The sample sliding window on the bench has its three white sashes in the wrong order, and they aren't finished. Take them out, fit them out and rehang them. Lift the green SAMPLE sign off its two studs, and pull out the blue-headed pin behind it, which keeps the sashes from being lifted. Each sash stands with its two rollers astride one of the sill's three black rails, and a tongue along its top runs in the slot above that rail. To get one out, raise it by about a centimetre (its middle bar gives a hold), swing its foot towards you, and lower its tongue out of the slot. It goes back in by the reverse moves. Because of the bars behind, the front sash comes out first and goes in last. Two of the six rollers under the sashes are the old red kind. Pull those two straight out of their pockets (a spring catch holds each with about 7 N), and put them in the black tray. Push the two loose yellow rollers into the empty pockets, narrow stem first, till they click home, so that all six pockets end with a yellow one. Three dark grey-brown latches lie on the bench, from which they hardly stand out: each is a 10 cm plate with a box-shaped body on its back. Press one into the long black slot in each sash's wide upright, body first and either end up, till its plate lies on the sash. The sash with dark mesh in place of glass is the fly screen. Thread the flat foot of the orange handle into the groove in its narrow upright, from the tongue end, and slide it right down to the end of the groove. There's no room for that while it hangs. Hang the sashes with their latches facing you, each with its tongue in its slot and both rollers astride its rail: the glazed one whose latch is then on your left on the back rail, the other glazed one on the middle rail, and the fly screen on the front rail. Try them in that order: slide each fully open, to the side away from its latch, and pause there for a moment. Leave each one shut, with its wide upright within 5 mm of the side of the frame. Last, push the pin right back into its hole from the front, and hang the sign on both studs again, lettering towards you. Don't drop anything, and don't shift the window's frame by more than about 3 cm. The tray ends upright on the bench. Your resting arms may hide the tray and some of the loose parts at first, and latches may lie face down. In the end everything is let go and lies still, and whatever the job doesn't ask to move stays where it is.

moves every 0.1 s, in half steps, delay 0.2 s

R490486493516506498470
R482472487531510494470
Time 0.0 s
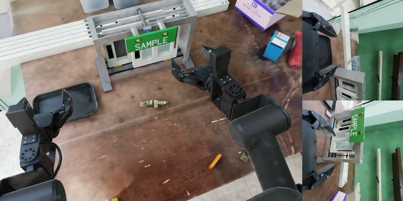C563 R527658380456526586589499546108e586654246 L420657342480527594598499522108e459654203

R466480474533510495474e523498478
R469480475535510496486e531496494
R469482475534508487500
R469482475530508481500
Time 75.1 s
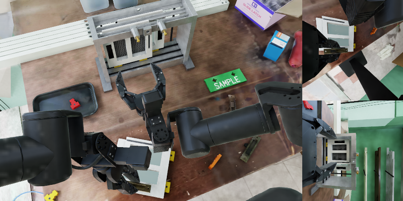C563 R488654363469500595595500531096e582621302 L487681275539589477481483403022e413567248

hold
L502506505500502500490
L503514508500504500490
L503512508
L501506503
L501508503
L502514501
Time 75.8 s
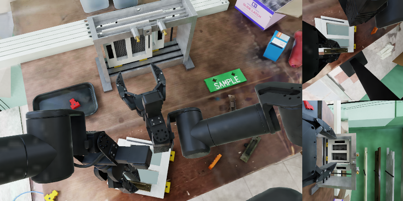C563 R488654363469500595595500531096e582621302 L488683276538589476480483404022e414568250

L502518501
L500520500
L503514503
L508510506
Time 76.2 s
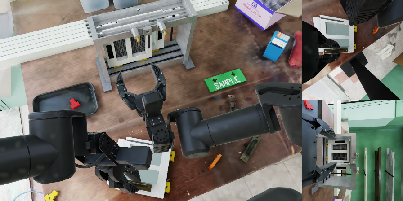C563 R488654363469500595595500531096e582621302 L488685276538589476480483404022e415570251

L507508503508500497490
L503506499518500493490
L498504495522500490490
L498504495522500490490
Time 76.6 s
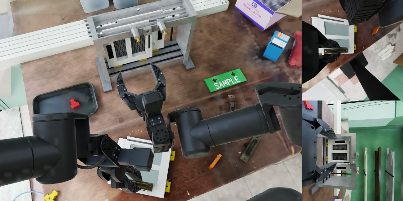C563 R488654363469500595595500531096e582621302 L489687277539590480479487403022e414571251

L497504497513500495490
L497502497
L498500499500500500514
L499500497500500500507
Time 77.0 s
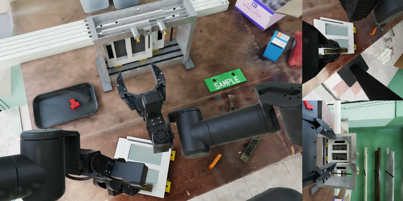C563 R488654363469500595595500531096e582621302 L489688276544589491479500402022e410572245

L499502497500500500506
L500500500
hold
hold
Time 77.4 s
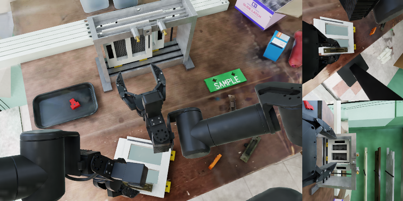C563 R488654363469500595595500531096e582621302 L489687276544589490479500402028e410572245

L499488502
L499474502
L502478501500500500479e492496488
L503490503500500500479e494504493
L504498500501500498484
L503500499
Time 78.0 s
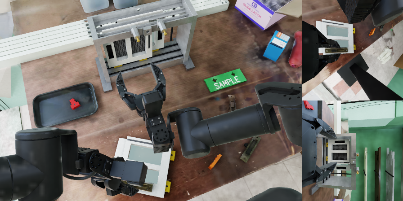C563 R488654363469500595595500531096e582621302 L488684276544590491479500402024e409570243

hold
hold
hold
hold
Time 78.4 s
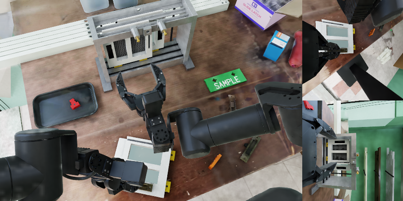C563 R488654363469500595595500531096e582621302 L488684276544589491479500402005e408571243

L503508499
L505514498500498500500
L507516499
L505514498
L505514498499498502500
L505514498
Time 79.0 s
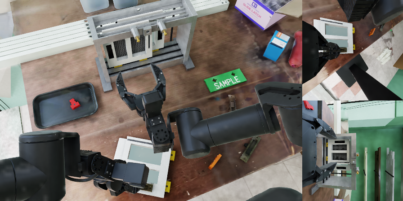C563 R488654363469500595595500531096e582621302 L489686276544589491480500402005e409573243

L507510499
L503506499
L498506499
L498506499
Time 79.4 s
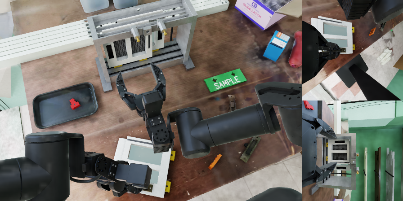C563 R488654363469500595595500531096e582621302 L491688276544589491481500402005e410574245

L498506499
L498506499
L496506498
L496506498
L496506498
L496506498
L496506498
L496506498
L496506498
L496506498
R491500529500502500460 L496506498
R481500557500502500460 L496506498
R476494573502502501460 L496506498
R476492568501500503460e475510493 L496506498
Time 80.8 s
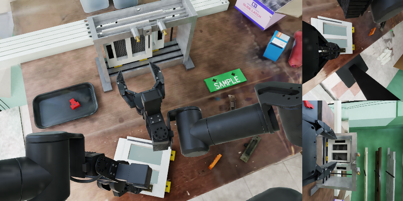C563 R487655366469501595595499531082e581621302 L491688276544589491481500402005e410574245

R486494542501500503475e486512492 L496506498
R491500535500502500484 L496506498
R485500535500500500495 L496506498
R487496538 L496506498
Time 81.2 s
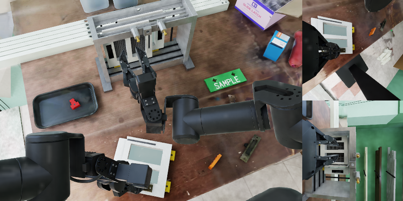C563 R484655378469500595595500531037e576622301 L491688276544589491481500402005e410574245

R488494532 L496506498
R493496516 L496506498
R492494514 L496506498
R491496516 L496506498
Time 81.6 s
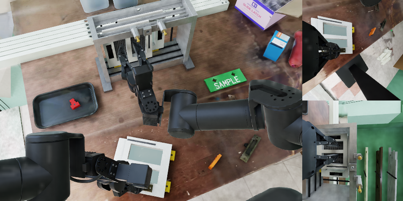C563 R482655384469500595595499531034e573623301 L491688276544589491481500402005e410574245

R493494515 L496506498
R495494506500500500466 L496506498
R495496502500500500466 L496506498
R496496500500500500475 L496506498
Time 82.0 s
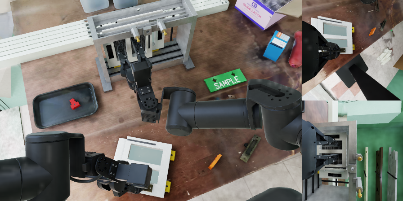C563 R481655386469500595595499531034e571623301 L491688276544589491481500402005e410574245

R496498500499500502485 L496506498
R497498501499500502485 L496506498
R497498501500500500485 L496506498
R497492501 L496506498
R498486499 L496506498
R500480500 L496506498
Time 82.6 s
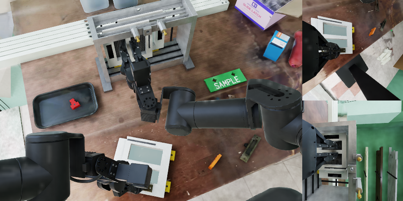C563 R481655386470500595595500530016e571622301 L491688276544589491481500402005e410574245

R503478503 L496506498
R503484503e505502498 L496506498
R501490503e503506497 L496506498
R503494503 L496506498
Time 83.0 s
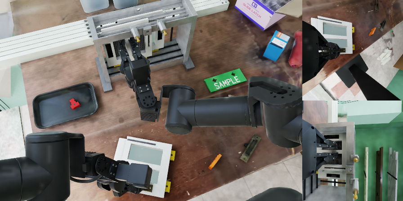C563 R480653386469501595595499531016e572621302 L491688276544589491481500402005e410574245

R501494503 L496506498
R501494503 L496506498
R502494501 L496506498
R502494501 L496506498
R501496503 L496506498
R502496501 L496506498
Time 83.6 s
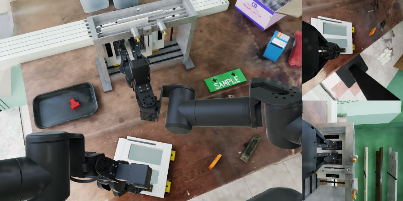C563 R480652386469500595595499531016e572622301 L491688276544589491481500402005e410574245

L496506498
L496506498
L496506498
L496506498
R501500498496500500490 L496480498
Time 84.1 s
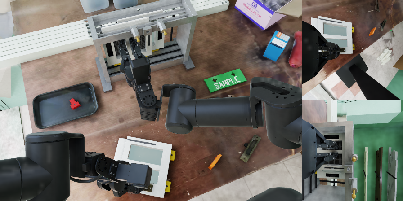C563 R481652386470500595595499530016e573622301 L491688276544589491481500402005e410573245

R502500496490500498490 L496456498
R502500495487500494490 L498438504
R502496495487500494490 L499434506
R502496495486500496490 L499458506
R502498495486500496490 L499484506e494498489
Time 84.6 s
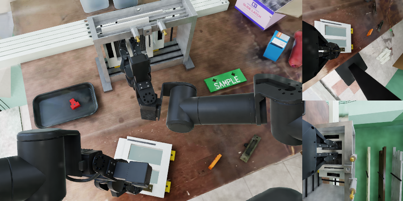C563 R481652385470507595595499530016e575620303 L491680275544589491481499402005e409569242

R502500495488500497490 Le494508493
R502500495488500497490
R502502495486500496490
R502500495486500496490
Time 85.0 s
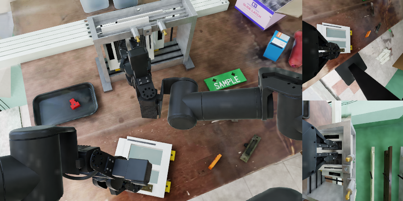C563 R481652384470516594595500530016e578616305 L491676275544589491481500402005e408568240

R502502495487500494490
R503504493487500494490
R503504493486500496490
R503502493486500496490
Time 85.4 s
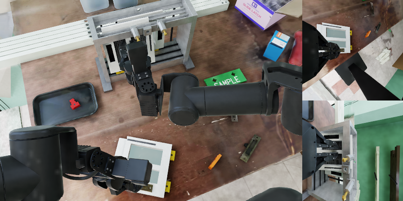C563 R482652383471526592595500530016e579614306 L491676275544589491481500402005e407568240

R503510493493500497490
R504522491
R505532489
R504536486
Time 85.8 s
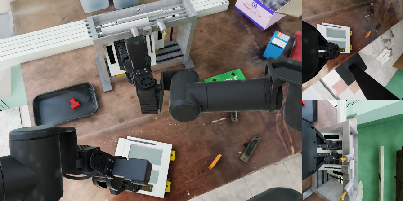C563 R482653382472532590595500530016e580612307 L491676276544589491481500402005e407568240

R507524464e515524487
R514514438e529524484
R517510427
R520508430
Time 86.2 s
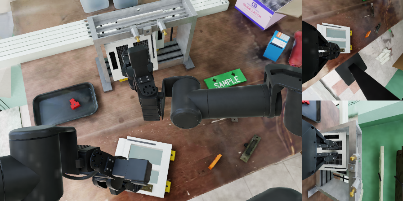C563 R484657377472531591595499530016e582615305 L491676276544589491481500402005e407568240

R523504429500494491490
R528502427502492481490
R522500446501492483490
R518492460503490477490e525494498
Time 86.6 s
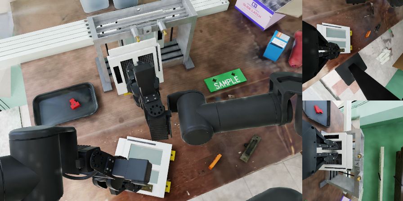C563 R489657364472532590595495531016e588617304 L491676276544589491481500402005e407568240

R524488465506488468490e523486502
R527484464507488464490
R526482466507486464490
R524484465507484464490
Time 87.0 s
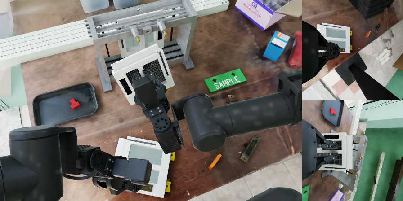C563 R493656356472535590590476537016e593614304 L491676276544589491481500402005e407568240

R525484468507484464490
R523486469507482464490e513480506
R522486470509480465490e514482502
R521490472508480468490
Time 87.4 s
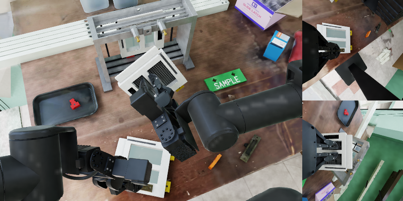C563 R498652349472537589576453544016e595607307 L491676276544589491481500402005e407568240

R518492475506476468490
R517498477503474469490
R515496481504472471490
R514500482504470471490
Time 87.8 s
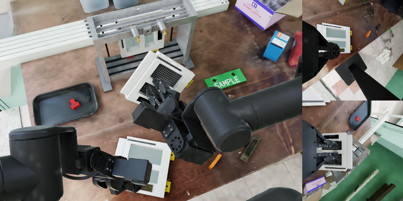C563 R502651344467540585556435552016e599602308 L491676276544589491481500402005e407568240

R514500484504470471490
R514500484502470475490e526472496
R511502485502470475490e529472493
R512504488502470477490
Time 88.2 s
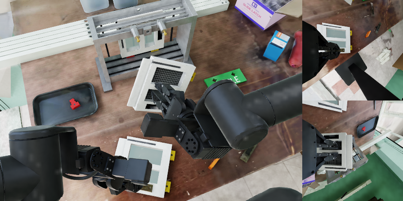C563 R503651340457546578530426560016e603594308 L491676276544589491481500402005e407568240

R509504489502468477490
R513506490500468476490
R510506491499468478490
R510506493501468478490
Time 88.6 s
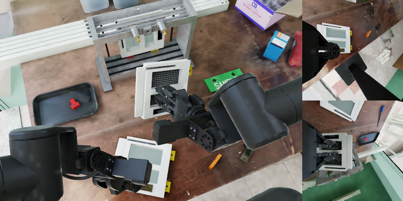C563 R504652338449552569506423563016e608589307 L491676276544589491481500402005e407568240

R510510493501468478490
R509512495501468478490
R510512498501468478490
R511512500503468479490e526472481
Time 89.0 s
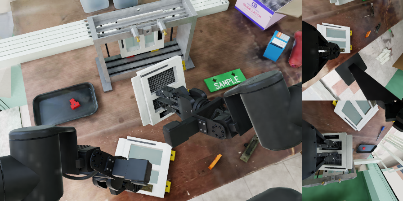C563 R504654336442561555479425562016e614579305 L491676276544589491481500402005e407568240

R512514503502468481490e523478484
R510518502502468481490
R508516506505470480490
R506514507506470481490
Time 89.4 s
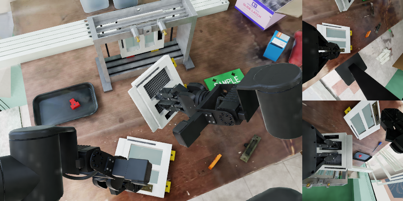C563 R504656334439570538451430551016e618572302 L491676276544589491481500402005e407568240

R503516503506466483490
R502518505506466483490
R503518508506468483490
R499516506506468483490
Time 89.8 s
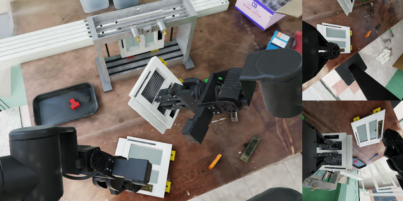C563 R504659333440576525431435533016e617568302 L491676276544589491481500402005e407568240

R501518507506468483490
R499518508507468484490e468496517
R499518508507468484490e466498518
R493516506507468485490
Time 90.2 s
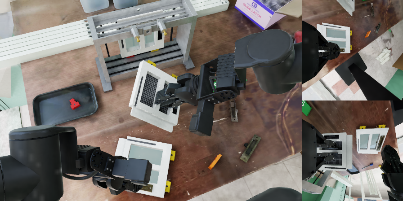C563 R504662333445582514418444512016e612564305 L491676276544589491481500402005e407568240

R493516506507466485490
R493518506507466485490
R492518507507466485490
R490518507508466488490
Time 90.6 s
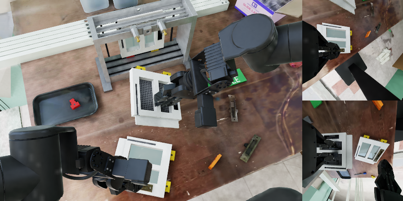C563 R504666333452588505413453487016e603563308 L491676276544589491481500402005e407568240

R488516508508466488490
R489518506508468488490
R486516507508466488490
R489516506506468487490
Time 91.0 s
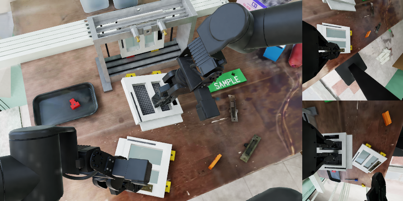C563 R503669334461592499415463462016e591562311 L491676276544589491481500402005e407568240

R487514505507472490490e448512508
R488512503505480494490e465512504
R487512499502480495490
R488512501504476491490
